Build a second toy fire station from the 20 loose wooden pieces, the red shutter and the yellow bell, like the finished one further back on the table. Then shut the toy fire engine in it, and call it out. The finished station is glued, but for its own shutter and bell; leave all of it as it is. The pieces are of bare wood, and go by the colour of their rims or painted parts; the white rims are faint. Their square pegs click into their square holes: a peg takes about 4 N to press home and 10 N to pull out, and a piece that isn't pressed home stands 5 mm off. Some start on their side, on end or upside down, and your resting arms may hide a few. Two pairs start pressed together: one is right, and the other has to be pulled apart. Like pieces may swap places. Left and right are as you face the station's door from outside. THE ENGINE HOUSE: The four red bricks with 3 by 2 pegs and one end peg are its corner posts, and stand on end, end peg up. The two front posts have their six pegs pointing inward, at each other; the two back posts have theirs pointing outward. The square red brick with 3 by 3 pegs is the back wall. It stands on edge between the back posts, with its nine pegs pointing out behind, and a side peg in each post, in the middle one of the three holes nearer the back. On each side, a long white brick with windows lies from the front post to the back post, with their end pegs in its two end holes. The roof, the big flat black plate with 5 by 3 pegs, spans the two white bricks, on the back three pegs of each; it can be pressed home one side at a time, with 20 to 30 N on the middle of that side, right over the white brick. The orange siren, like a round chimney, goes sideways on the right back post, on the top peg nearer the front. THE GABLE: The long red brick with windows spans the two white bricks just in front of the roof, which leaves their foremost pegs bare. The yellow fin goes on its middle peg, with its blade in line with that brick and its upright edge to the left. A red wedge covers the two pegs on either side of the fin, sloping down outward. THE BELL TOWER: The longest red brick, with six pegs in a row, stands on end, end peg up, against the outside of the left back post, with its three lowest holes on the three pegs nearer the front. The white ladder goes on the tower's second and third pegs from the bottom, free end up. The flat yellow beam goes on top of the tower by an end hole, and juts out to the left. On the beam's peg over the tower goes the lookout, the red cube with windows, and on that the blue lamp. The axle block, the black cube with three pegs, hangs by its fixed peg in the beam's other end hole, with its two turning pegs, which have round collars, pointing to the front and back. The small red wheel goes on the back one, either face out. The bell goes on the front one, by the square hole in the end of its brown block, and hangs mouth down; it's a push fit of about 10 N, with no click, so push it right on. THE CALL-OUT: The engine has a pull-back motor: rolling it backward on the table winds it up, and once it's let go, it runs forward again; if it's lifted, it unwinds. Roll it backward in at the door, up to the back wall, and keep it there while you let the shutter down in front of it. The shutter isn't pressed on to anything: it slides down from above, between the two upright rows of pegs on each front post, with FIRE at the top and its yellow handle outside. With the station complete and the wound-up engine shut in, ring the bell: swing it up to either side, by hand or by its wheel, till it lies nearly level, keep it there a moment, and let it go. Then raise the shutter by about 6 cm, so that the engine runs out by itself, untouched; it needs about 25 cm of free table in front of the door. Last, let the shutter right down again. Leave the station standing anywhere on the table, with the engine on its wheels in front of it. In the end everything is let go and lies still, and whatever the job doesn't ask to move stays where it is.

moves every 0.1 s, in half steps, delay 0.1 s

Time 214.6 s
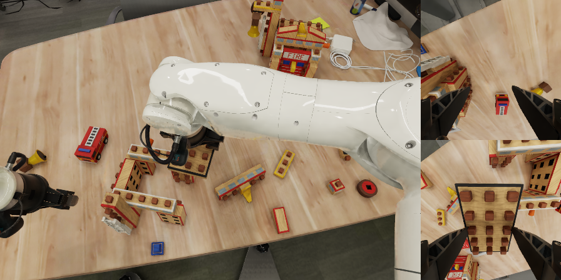C559 R487637331506597525403500525078e555560288 L408652303504597526402499519081e390545222

R376500460500492500490e390490496
R386502462e396488489
R398498470502494500490
R425514478
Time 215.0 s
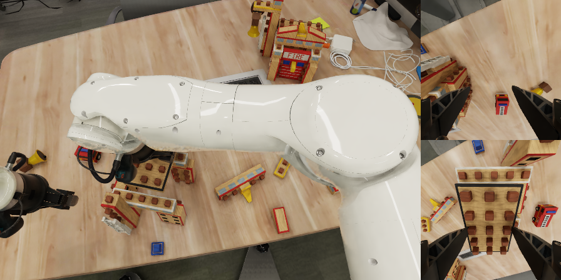C559 R463637323505597525402500520078e534560288 L408652303504597526402499519081e390545222

R445530481
R473534492
R491528496e481496493
R500516502e489488495
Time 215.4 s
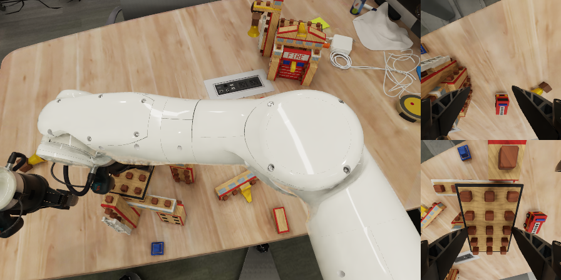C559 R453642320504597525402499519078e524563286 L408652303504597526402499519081e390545222

R501502504
hold
hold
hold
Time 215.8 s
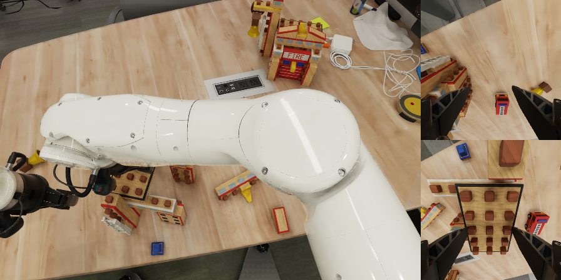C559 R453643320504597525402499519078e523561285 L408652303504597526402499519081e390545222

R499502496
R500504492500498500490
R500506490
R503504497
R502504499e495486495
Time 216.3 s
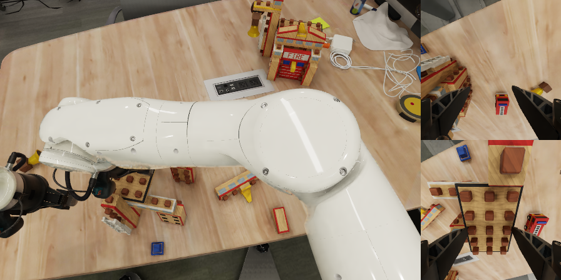C559 R453644319504597525402499518078e523561285 L408652303504597526402499519081e390545222

R502504500e493484494
R502502500
R500504500
hold
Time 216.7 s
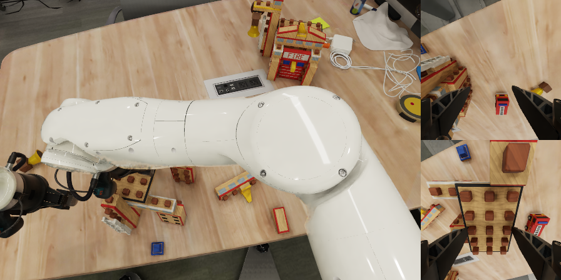C559 R453645319504597525402499518078e523559285 L408652303504597526402499519081e390545222

R500504500
R502506500
R502506500e493490496
R500506500e493490494
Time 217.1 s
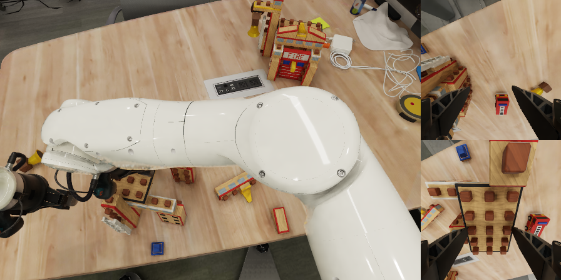C559 R453645319504597525402499518078e523559284 L408652303504597526402499519081e390545222

hold
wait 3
R500502500
R500506500
R500506498
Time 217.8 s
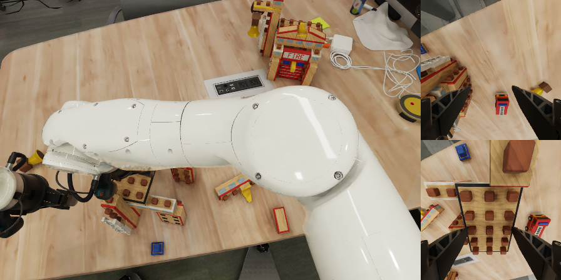C559 R453646319504597525402499518078e522558284 L408652303504597526402499519081e390545222

R500506498
R501506496
R501508494
R501510494
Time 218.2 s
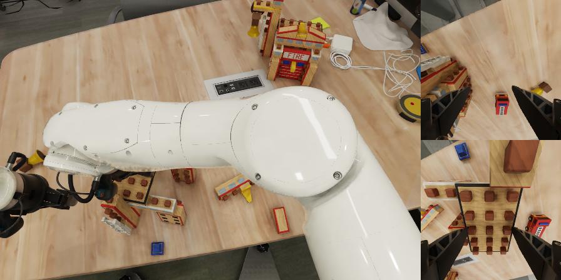C559 R453646319504597526402499518078e522558284 L408652303504597526402499519081e390545222

R502512492
R502512492496500499490
R502514490
R502516490
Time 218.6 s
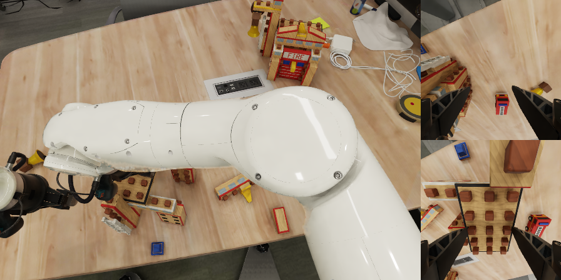C559 R453646319504597526402499518078e522558284 L408652303504597526402499519081e390545222

R503518488e495500497
R503520486e495500497
R505522487
R504522484
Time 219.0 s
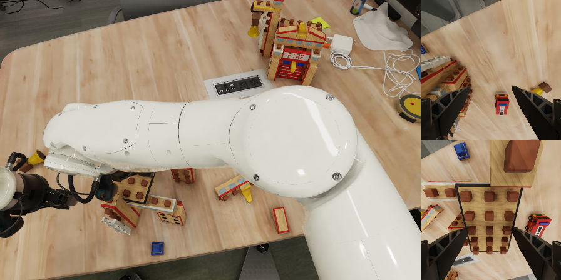C559 R453647319504596526402499519078e521558284 L408652303504597526402499519081e390545222

R504524484495498497490
R504526482495498497490
R505528481494498499490
R507530481494498499490
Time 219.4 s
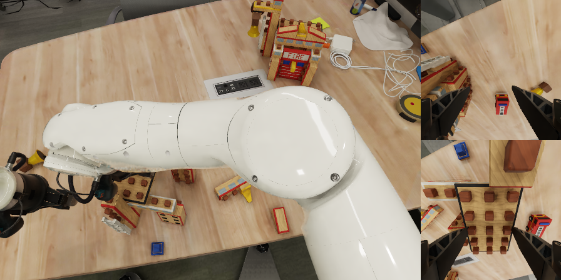C559 R453647319504596526402499519078e521558284 L408652303504597526402499519081e390545222

R507530479492498498490
R505530479493498496490
R508530477493498496490
R508528477495498497490
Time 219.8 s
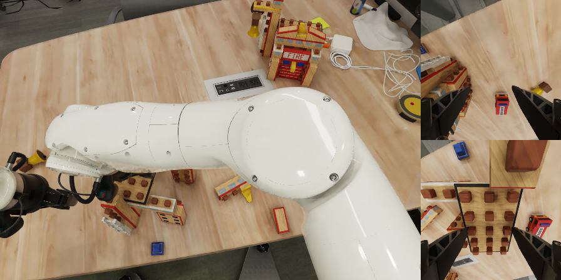C559 R453648319504597525402499518078e521558284 L408652303504597526402499519081e390545222

R500500500500500500490
R500500500
hold
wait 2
R500502498500500500514
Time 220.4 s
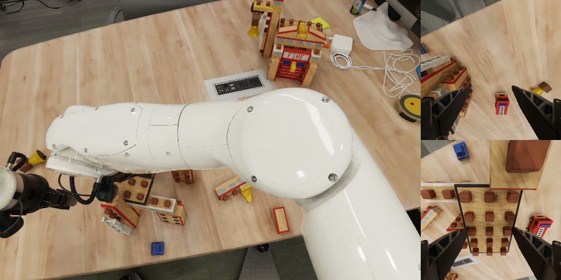C559 R453648319504597525402499518078e521558284 L408652303504597526402499519081e390545222

R500502498500500500514
R500502498500500500512
hold
hold
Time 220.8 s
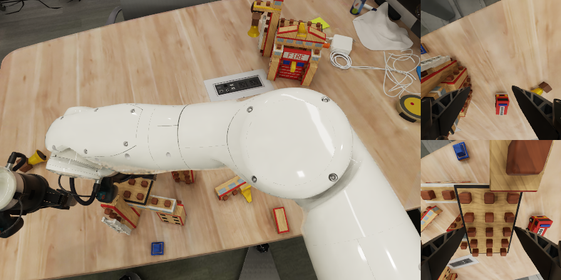C559 R453648318504597526402499518090e521558284 L408652303504597526402499519081e390545222

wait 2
R500486498
R499472494
R500448490
R504434484500502502500
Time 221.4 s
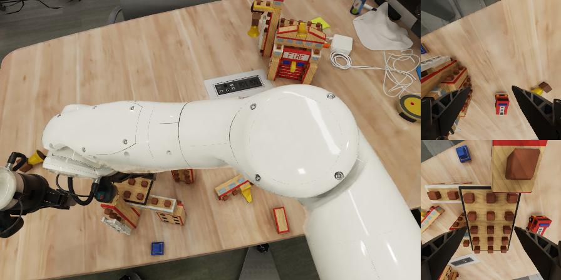C559 R454645317504597525402500518090e523556284 L408652303504597526402499519081e390545222

R545448492497516503500
R585468498495528505500
R618486504490536506500
R631494504490540508500
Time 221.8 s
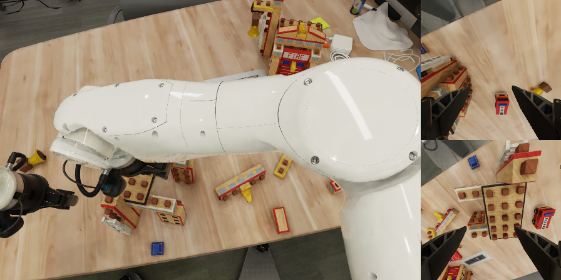C559 R466637316505598521406498533090e535550285 L408652303504597526402499519081e390545222

R636506508490542508460
R635514503488544507460 Le507490504
R608560503488544507464 Le507490504
R582602503490544508483
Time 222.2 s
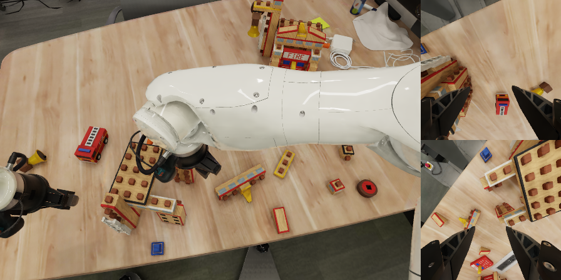C559 R492640317504599512421496561051e558552285 L408652303504597526402499519081e391544223

R565618493486538505494e550582506
R559608495488536505500e545582502
R541586500492530506500
R533570498493524504500
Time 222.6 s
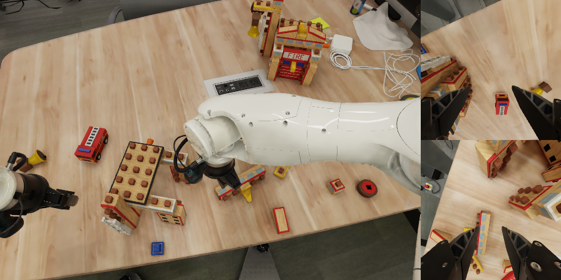C559 R506661317502600504441498581041e569565286 L408652303504597526402499519081e391544223

R522546501495516503500
R516530500495510503500
R506512501
R501504502
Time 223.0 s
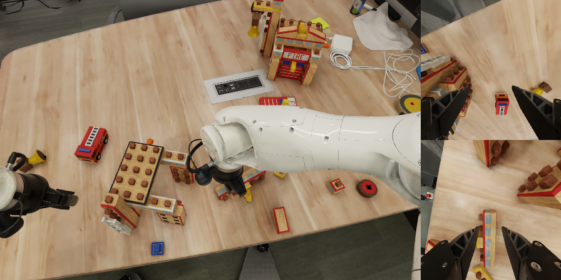C559 R510670317500600500450500587041e571571285 L408652303504597526402499519081e391544223

R497498503
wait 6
R498520500
R498540500
R503548495
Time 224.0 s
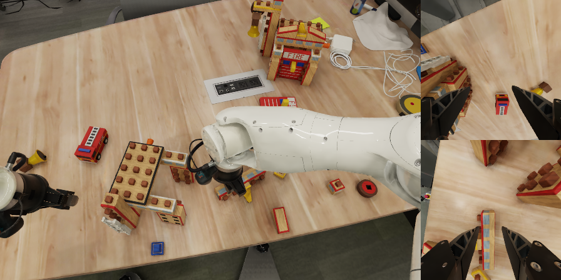C559 R510672318499600501450499587041e571572285 L408652303504597526402499519081e391544223

R505548497
R502538499
R503528497
R502516499
